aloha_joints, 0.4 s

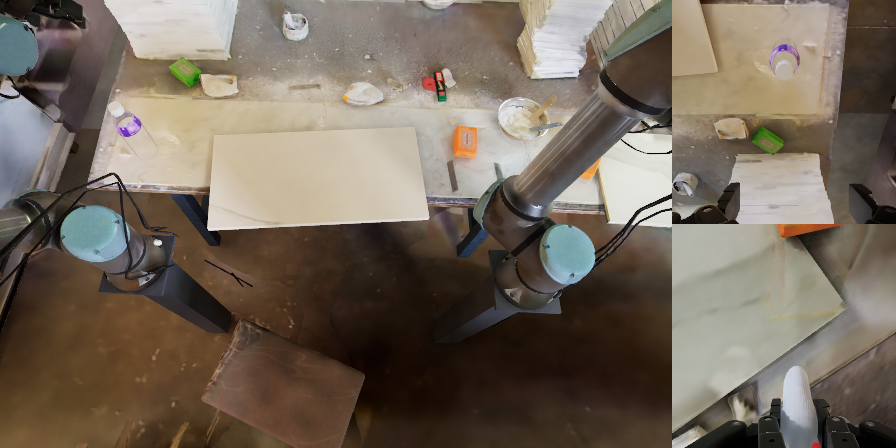R joints 42 -73 118 -157 -88 -7, 500 -851 88, 27 -26 -93, 65 76 -2, 30. L joints 72 -127 112 -103 -81 -16, 372 561 424, 48 0 -88, 0 100 0, 88. Camera -311 -25 1015, 41 1 -91, 4 -100 1
[1.257, -2.215, 1.954, -1.796, -1.422, -0.279, 1.00, 0.731, -1.269, 2.060, -2.745, -1.543, -0.128, 0.34]

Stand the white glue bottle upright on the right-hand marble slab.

[1.257, -2.215, 1.954, -1.796, -1.422, -0.279, 1.00, 0.593, -1.290, 2.101, -2.815, -1.601, 0.070, 0.00]
